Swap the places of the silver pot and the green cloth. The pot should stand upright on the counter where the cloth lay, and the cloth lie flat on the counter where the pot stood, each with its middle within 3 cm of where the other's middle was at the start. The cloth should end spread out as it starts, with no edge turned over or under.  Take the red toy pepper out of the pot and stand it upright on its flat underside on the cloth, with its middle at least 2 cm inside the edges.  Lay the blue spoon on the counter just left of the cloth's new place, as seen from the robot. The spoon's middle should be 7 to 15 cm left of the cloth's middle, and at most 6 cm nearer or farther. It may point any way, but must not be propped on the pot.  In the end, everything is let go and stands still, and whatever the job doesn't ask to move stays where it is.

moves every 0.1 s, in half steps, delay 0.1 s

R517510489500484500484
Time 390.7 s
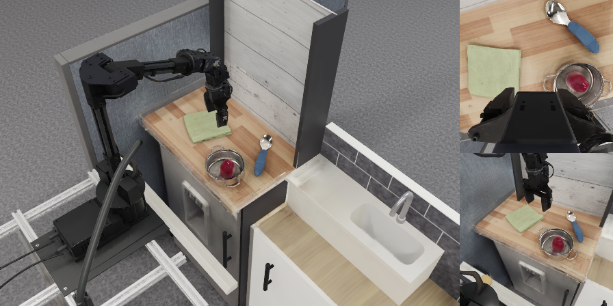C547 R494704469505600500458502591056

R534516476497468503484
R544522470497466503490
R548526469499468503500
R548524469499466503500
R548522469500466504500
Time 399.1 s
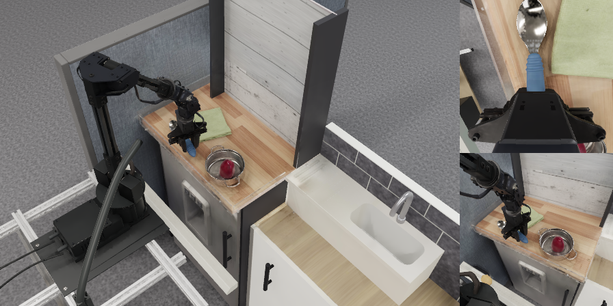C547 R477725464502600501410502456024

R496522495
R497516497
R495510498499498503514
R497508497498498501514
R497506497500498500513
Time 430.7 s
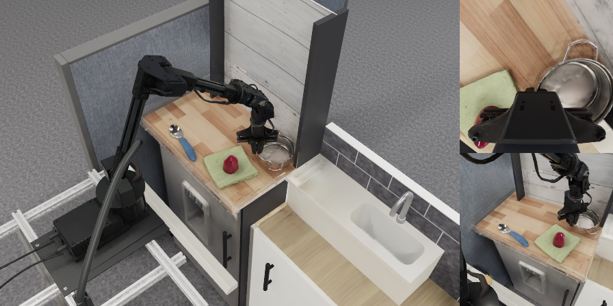C547 R518725461501600500400501498006

R504442500
R505460502
R508476503502500495495
R505486502
R505488502
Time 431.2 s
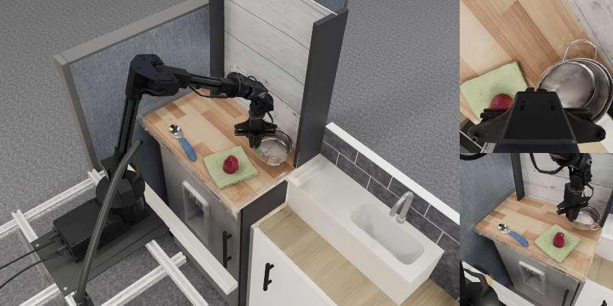C547 R517719461499600500400499498006

R505488502
R505490502
R504494500
hold
hold
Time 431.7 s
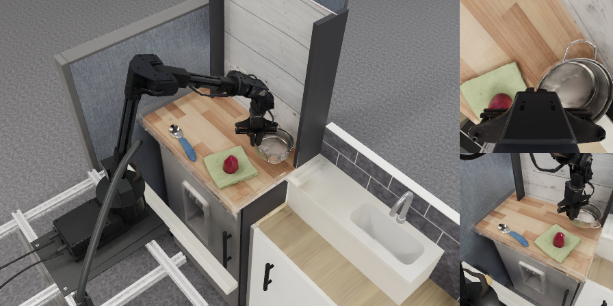C547 R518717461500600500400500498006

hold
R473500514500492500495
R448502531500484500495
R457504527500488500495
R452508531500484500495
R443508537502482499495
R428510542500480500495
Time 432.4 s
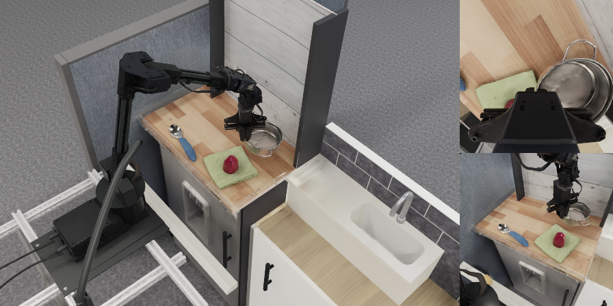C547 R510717465500600500401499488006

R450508532500486500495
R450506532500486500495
R441508536502484499495
R428510542500478500495
R449508530500484500495
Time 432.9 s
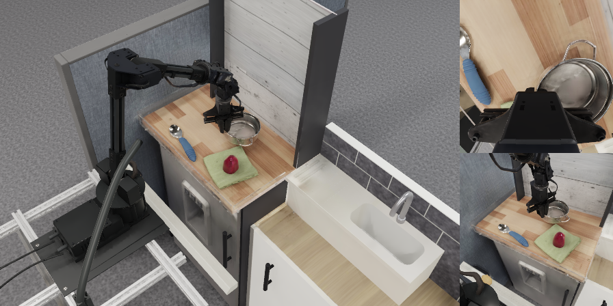C547 R497718473500600500403500475006

R451508529500486500495
R442508533500484500495
R436510535500482500495
R449508528500484500495
R462518519500490500495
